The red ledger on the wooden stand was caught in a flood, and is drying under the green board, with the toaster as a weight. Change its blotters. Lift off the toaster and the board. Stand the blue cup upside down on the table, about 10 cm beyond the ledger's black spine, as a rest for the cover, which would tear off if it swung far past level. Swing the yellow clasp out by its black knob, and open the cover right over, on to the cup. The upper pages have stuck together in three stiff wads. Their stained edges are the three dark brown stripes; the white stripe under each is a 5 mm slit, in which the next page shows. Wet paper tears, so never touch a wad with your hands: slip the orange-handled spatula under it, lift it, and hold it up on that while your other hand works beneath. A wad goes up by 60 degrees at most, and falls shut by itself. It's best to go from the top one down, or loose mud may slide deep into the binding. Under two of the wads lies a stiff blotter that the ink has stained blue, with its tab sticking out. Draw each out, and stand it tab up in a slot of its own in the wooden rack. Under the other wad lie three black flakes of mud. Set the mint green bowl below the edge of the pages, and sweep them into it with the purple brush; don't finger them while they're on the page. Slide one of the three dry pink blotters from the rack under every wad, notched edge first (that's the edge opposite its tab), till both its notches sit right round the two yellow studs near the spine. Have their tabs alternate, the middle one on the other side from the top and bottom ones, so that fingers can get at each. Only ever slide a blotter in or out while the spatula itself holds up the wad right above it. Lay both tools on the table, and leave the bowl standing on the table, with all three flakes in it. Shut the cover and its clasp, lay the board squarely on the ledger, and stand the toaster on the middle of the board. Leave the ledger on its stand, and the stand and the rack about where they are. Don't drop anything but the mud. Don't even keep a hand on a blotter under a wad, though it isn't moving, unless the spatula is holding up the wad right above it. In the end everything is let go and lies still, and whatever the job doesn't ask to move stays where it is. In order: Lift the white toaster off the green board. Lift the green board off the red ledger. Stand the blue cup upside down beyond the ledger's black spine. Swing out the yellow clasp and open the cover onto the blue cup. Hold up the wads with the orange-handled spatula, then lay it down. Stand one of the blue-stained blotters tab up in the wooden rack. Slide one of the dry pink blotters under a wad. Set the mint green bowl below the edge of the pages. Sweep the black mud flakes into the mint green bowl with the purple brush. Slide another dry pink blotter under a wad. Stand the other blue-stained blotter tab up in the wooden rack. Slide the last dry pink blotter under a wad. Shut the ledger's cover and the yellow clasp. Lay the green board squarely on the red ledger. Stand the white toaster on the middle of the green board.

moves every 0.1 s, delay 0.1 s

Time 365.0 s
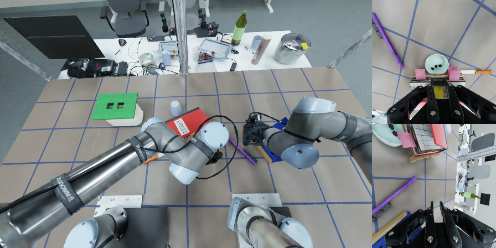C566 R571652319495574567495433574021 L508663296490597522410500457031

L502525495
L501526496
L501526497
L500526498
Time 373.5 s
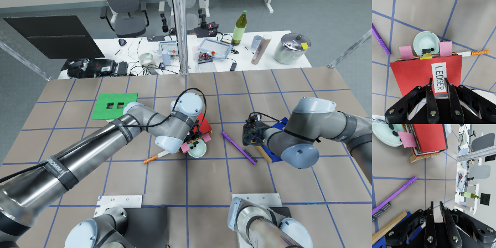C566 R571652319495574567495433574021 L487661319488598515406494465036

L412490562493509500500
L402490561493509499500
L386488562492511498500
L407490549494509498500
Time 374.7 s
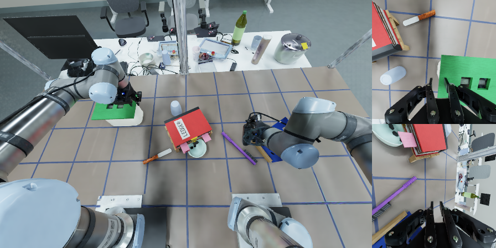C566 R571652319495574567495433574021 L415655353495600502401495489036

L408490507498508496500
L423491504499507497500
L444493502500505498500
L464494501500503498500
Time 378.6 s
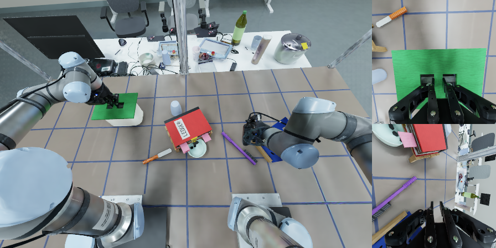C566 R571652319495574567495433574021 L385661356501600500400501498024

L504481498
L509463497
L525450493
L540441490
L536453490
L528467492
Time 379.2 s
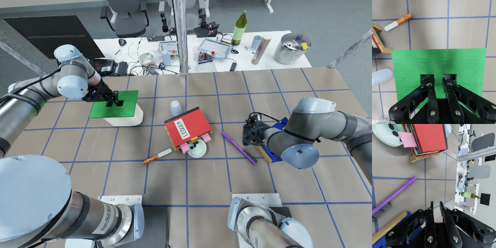C566 R571652319495574567495433574021 L390652354501600499400501497024

L516480495
L508488498
L504492499
L501494500
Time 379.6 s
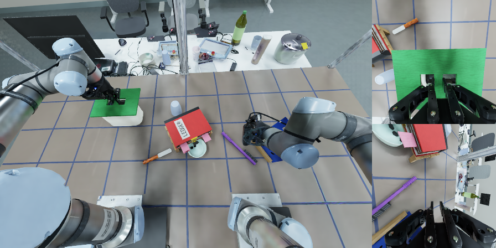C566 R571652319495574567495433574021 L396646352501600499400501497024

L500497501
hold
hold
L499502501
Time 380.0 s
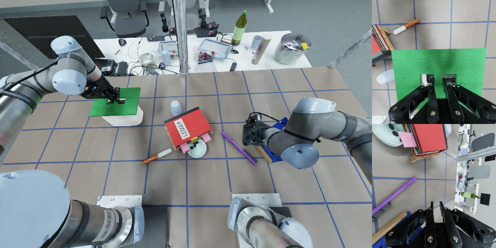C566 R571652319495574567495433574021 L396645352500600499400500497024

L499502500
L499502500
L499502500
L499502500
L500502499
L500502499
L504502499
L514503501500498500490
L531506502500496500490
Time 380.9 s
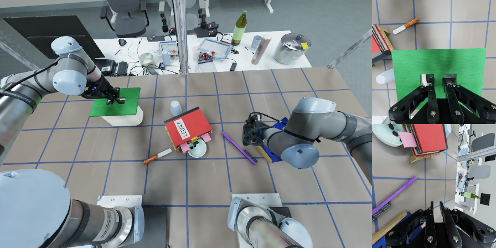C566 R571652319495574567495433574021 L396646353500600499400500497024

L551509502501494500490
L571513501501492500490
L590516498500490500490
L607519493500488500490
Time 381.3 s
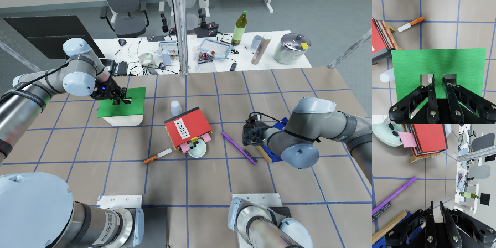C566 R571652319495574567495433574021 L406648353500600500400500493024

L620522487500486500490
L629524479500485500490
L601519481500488500490
L604519475500488500490
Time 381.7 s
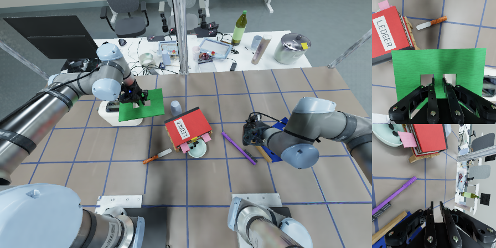C566 R571652319495574567495433574021 L437654350500600500402500481024

L605520468500488500490
L613521460500487500490
L616522453500486500490
L612522448500486500490
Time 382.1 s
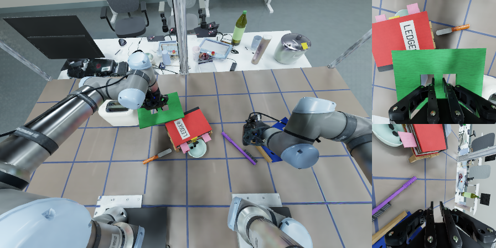C566 R571652319495574567495433574021 L458658344500600500404500472024

L602520447500487500490
L589518449500488500490
L572515456500491500490
L552511466500493500490
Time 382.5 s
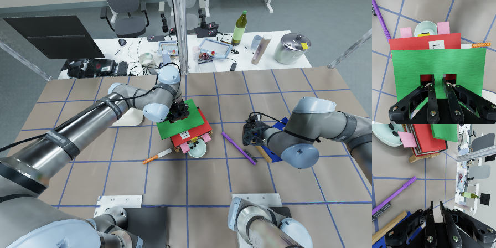C566 R571652319495574567495433574021 L483663332500600500408500461024

L534507477500496500490
L520503487
L511501493
L506500496
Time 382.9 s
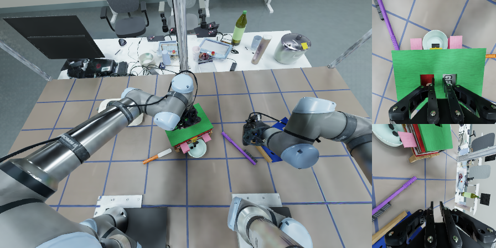C566 R571652319495574567495433574021 L493665325500600500410500457024

L503499498
L502499499
hold
hold
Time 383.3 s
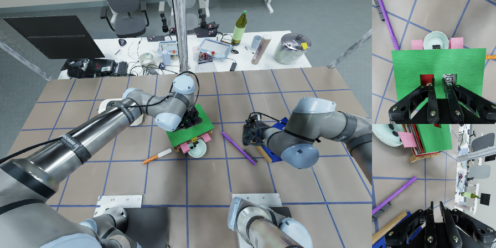C566 R571652319495574567495433574021 L494665325500600499410500457024

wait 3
L500504501
L500509501
L500511501
L499514500
L499512499
L499510499
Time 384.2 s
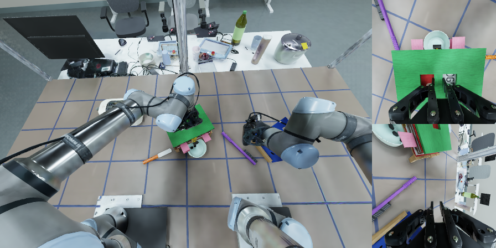C566 R571652319495574567495433574021 L494667325500600500410500457024

L499507499
L499505499
L499504500500500500516
L499503500500500500516
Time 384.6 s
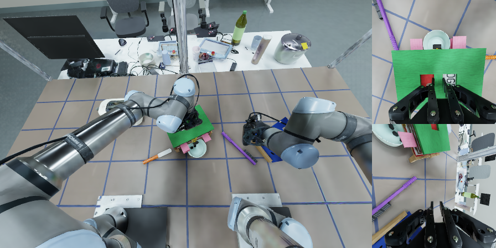C566 R571652319495574567495433574021 L494668325500600500410500457024

L499503500500500500516
L499502499500500500516
L499502499500500500511
hold
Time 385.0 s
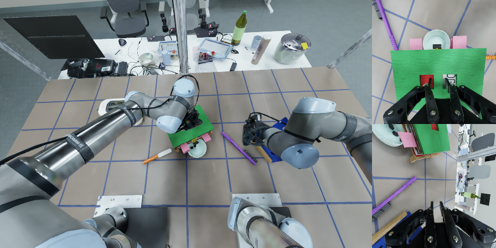C566 R571652319495574567495433574021 L494669325500600500410500457040

hold
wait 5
L500480500
L500460500
L500460500
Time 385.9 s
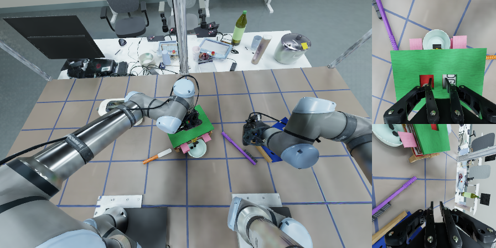C566 R571652319495574567495433574021 L494669324500600500410500457040

L500465501
L500477501
L500487501
L500492501
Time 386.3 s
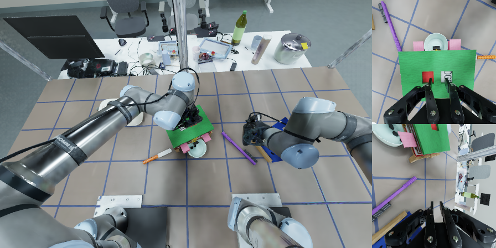C566 R571652319495574567495433574021 L494661324500600500410500457040

L500494501
L500496501
L500497500
hold
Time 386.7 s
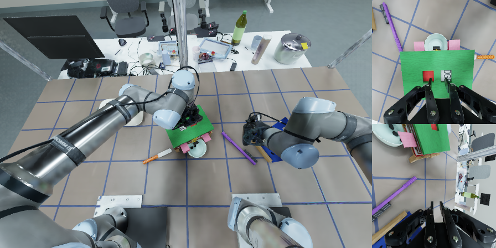C566 R571652319495574567495433574021 L494659325500600500410500457040

hold
hold
L493501505500497500500
L472501520500490500500
L441500540500479500500
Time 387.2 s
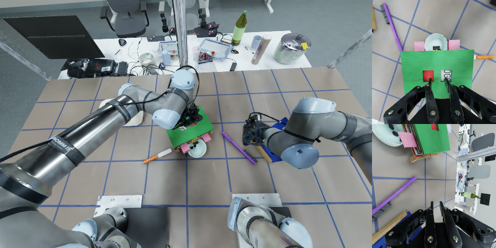C566 R571652319495574567495433574021 L493659325500600500410500457040

L402498560500467500500
L413498552499471500500
L383497560499462500500
L410498544499471500500
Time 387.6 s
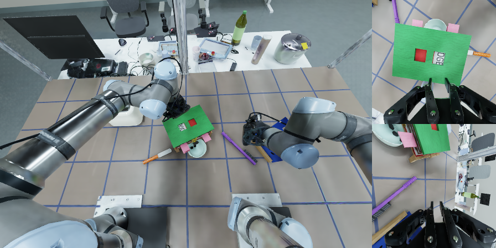C566 R571652319495574567495433574021 L476659336500600500421500439040

L378497549500462500500
L405498536500471500500
L372496538500462500500
L401497527500471500500
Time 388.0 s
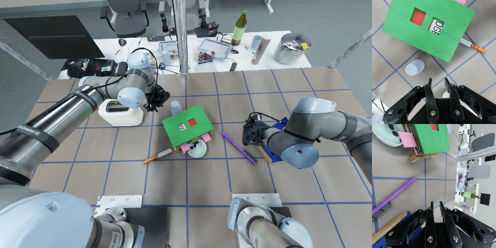C566 R571652319495574567495433574021 L450658348500600500441500419040

L372496526500463500500
L401497518500471500500
L379497514500465500500
L371497508500463500500
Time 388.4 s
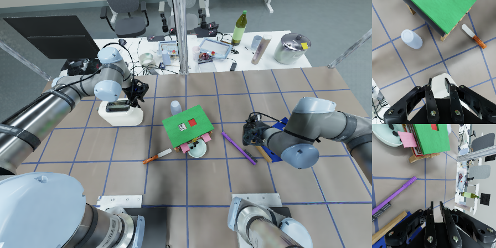C566 R571652319495574567495433574021 L423657355500600500465500406040

L395497504500470500500
L400497500500471500500
L423498497500478500500
L446498497500484500500
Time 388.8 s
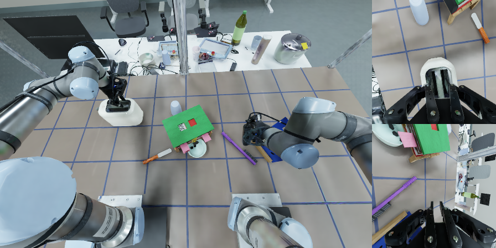C566 R571652319495574567495433574021 L396656356500600500491500400040

L466499498500490500500
L482500499500495500500
L491500499
L496500500
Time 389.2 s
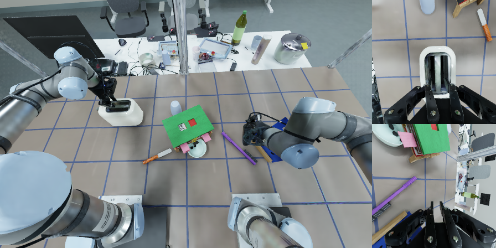C566 R571652319495574567495433574021 L386656356500600500502500400040

hold
hold
hold
hold
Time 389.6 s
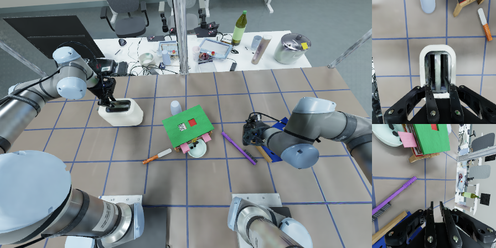C566 R571652319495574567495433574021 L385656356500600500502500400040

L500506500500500500489
L500511499500500500489
L499515499500499500489
L499519498
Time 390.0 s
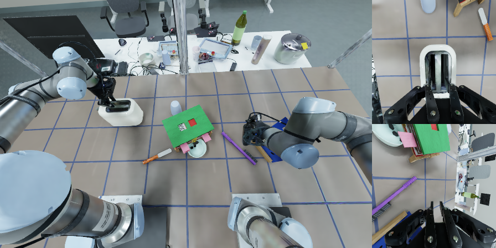C566 R571652319495574567495433574021 L385656356500600500502500400035

L499519499
L500519499
L500517499
L500516499
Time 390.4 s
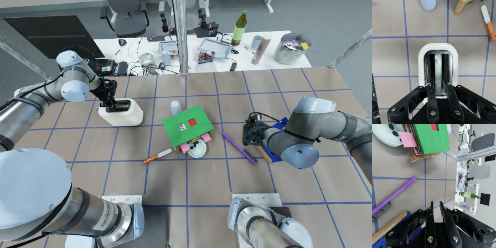C566 R571652319495574567495433574021 L385661356500600500503500400029

L500515499
L500514499
L501513499
L501511499
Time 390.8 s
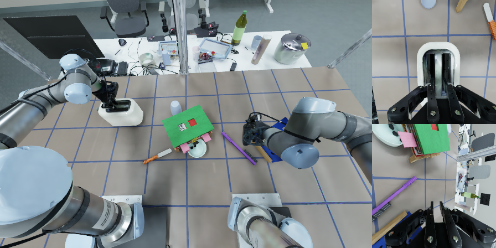C566 R571652319495574567495433574021 L384663356500600500503500400029

L501510499
L501510499
L501509499
L501509500
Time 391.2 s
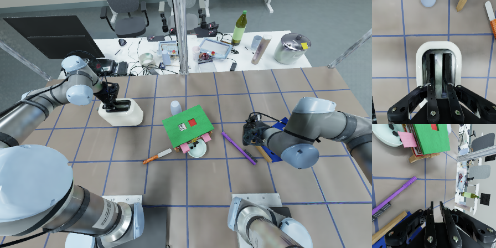C566 R571652319495574567495433574021 L384665355500600500503500400029

L501508500
L501507500
L501507499
L501507499
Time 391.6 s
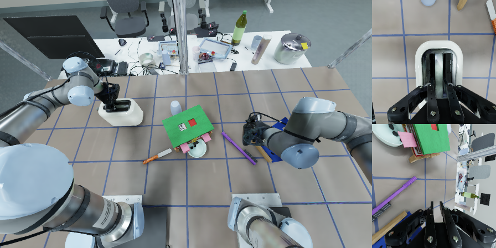C566 R571652319495574567495433574021 L384666356500600500503500400029

L501507499
L501507499
L501507499
L501507499
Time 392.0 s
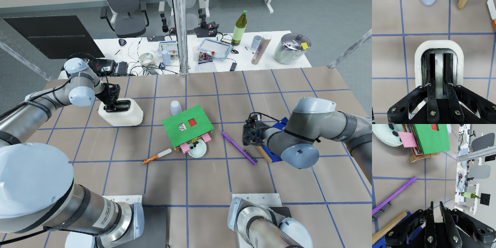C566 R571652319495574567495433574021 L384667356500600500503500400029

L501507499
L501507499
L501506499
L501505499
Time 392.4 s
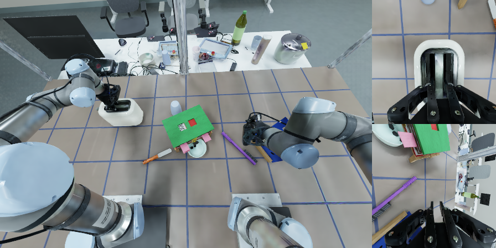C566 R571652319495574567495433574021 L384669356500600500503500400029

L501504499
L501503499
L501502499
L500502500
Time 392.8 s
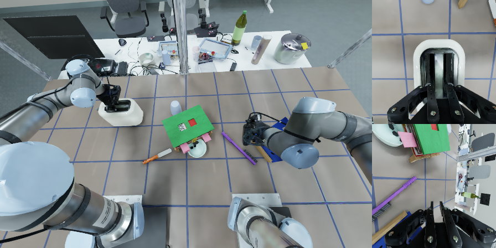C566 R571652319495574567495433574021 L385669355500600500503500400029

hold
hold
hold
hold
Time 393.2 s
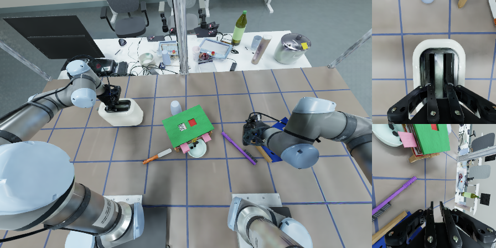C566 R571652319495574567495433574021 L385670355500600500503500400029

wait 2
L500499500500500500471
L500499500500500500471
L500499500500500500471
hold
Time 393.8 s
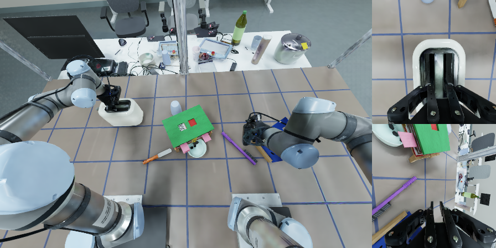C566 R571652319495574567495433574021 L385670355500600500503500400025

L500499500500500500479
L500499500500500500479
L500499500500500500479
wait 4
L507479499
L515458497500499500490
L533444493500497500490
L550436489500495500490
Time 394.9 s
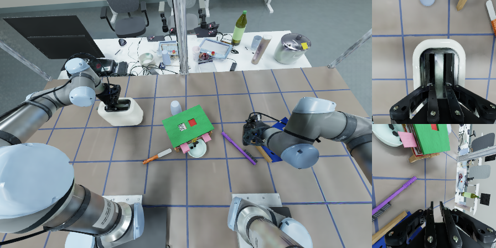C566 R571652319495574567495433574021 L386666355500600500503500400021

L563435486500493500490
L552451488500494500490
L556451486500494500490
L559451486500493500490
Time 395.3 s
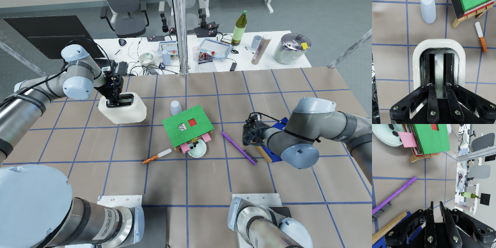C566 R571652319495574567495433574021 L399651352500600500508500400021

L566446484500493500490
L554457487500494500490
L557454486500494500490
L560452486500494500490
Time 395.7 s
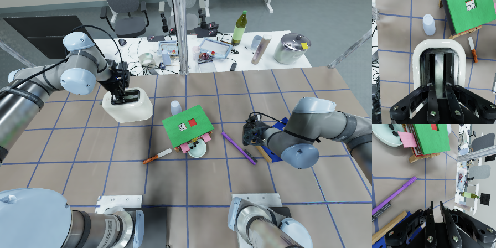C566 R571652319495574567495433574021 L413640349500600500513499401021

L548462489500495500490
L534472492500496500490
L520484495
L510492497
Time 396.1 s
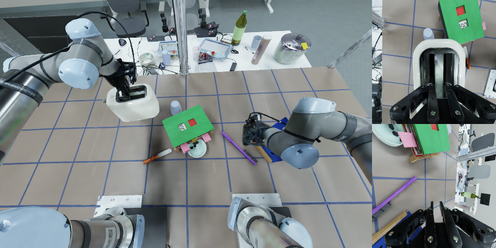C566 R571652319495574567495433574021 L424631347500600499517499402021

L505496498
L502498499
hold
hold
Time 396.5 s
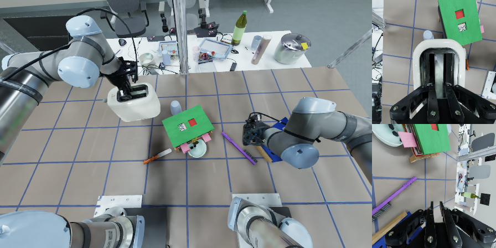C566 R571652319495574567495433574021 L426629346500600499518499402021

hold
L505500500
L520501499500498500490
L543501496500496500490
L570502492500493500490
L595503486500490500490
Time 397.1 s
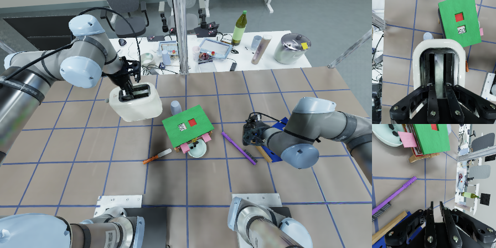C566 R571652319495574567495433574021 L431629346500600500520500402021

L614504478500488500490
L627504469500486500490
L601504473500489500490
L602504467500489500490
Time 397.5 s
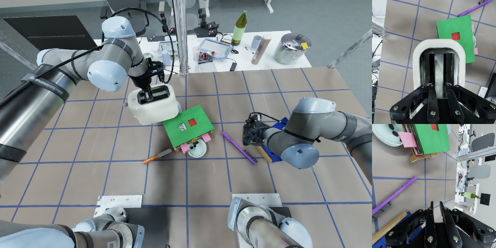C566 R571652319495574567495433574021 L456629341500600500529500404021

L599504462500489500490
L599503458500489500490
L590503458500490500490
L571503465500492500490
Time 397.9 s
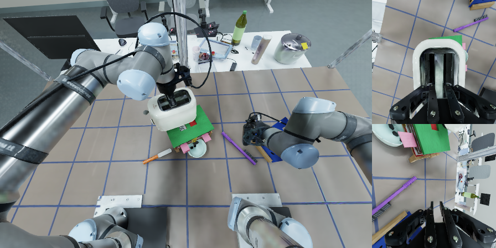C566 R571652319495574567495433574021 L480629332500600500538500407021

L547503476500495500490
L527503486
L514503493
L507502497
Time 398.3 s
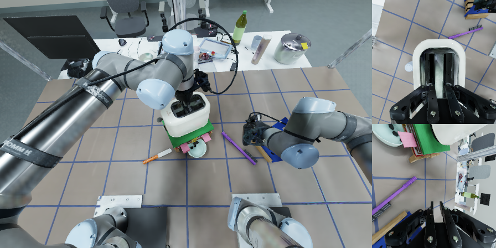C566 R571652319495574567495433574021 L493630325500600500543500410021

L503502499
L501502501
hold
hold
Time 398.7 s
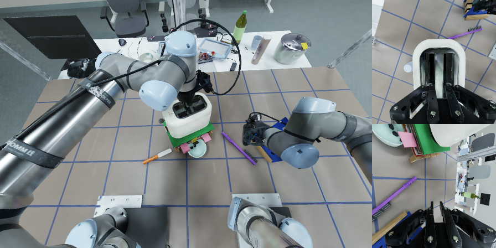C566 R571652319495574567495433574021 L495630325500600500543500410021

hold
L499504501
L499508500
L499510500
L499513499
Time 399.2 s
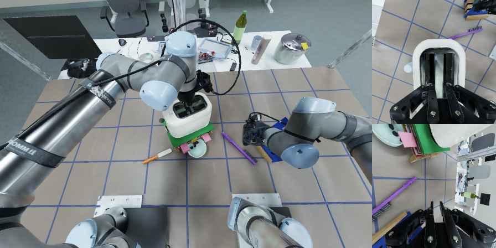C566 R571652319495574567495433574021 L495631325500600500543500410021

L499511499
L499509499
L499506499
L499504499
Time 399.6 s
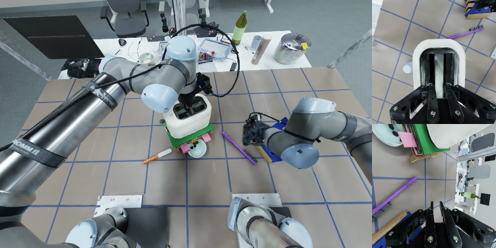C566 R571652319495574567495433574021 L495633325500600500543500410021

L499503499500500500514
L499502499500500500508
L499501499500500500508
L499500499500500500508
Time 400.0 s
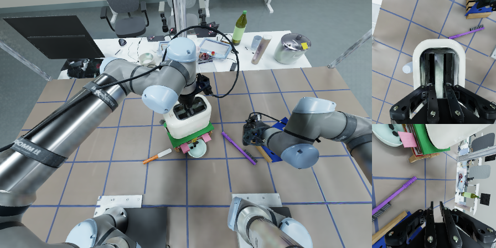C566 R571652319495574567495433574021 L495634325500600500543500410023

hold
hold
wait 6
L501480501
L501460501
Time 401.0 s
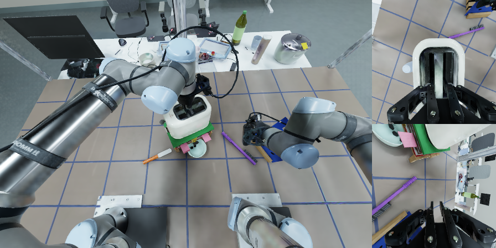C566 R571652319495574567495433574021 L495634325500600500543500410029

L501441501
L501428501
L500442500
L500458500
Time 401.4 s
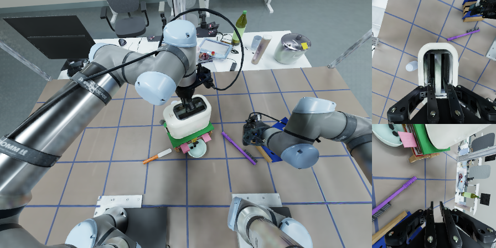C566 R571652319495574567495433574021 L495622325500600500543500410029

L500476499
L500488500
L500494500
L501497500
